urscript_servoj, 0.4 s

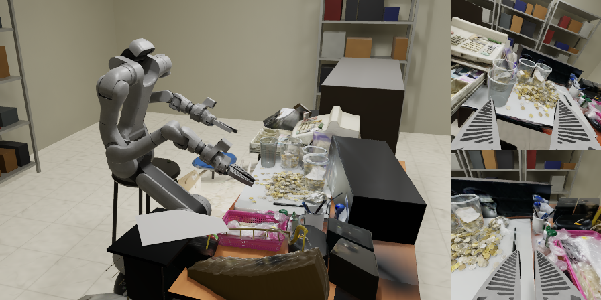R joints -85 2 -12 -137 -4 -64 -4, 567 -133 117, 86 8 -51, 10 -99 0, 28. L joints 142 -16 -10 -166 -17 30 -11, 352 256 201, 93 -1 -38, 11 -95 30, 119. Camera 1020 -1665 840, -33 88 -34, 94 35 0
servoj([-1.4801, 0.0309, -0.2030, -2.3924, -0.0615, -1.1097, -0.0666]) # right
rq_move(196) # right
servoj([2.4730, -0.2852, -0.1687, -2.9055, -0.2972, 0.5267, -0.1988]) # left
rq_move(2) # left

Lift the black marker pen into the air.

servoj([-1.1607, 0.1027, -0.2225, -1.9081, -0.0546, -1.0209, -0.0739]) # right
rq_move(197) # right
